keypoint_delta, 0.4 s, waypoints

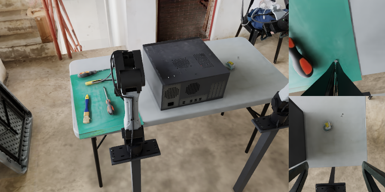R 608 604 1047, -10 90 43, 98 1 21, 98. L -90 852 863, 0 100 0, 100 0 3, 4. Camera 906, 0 69 72, 100 0 0

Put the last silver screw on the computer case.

R500500500 L501492499495500498504500498
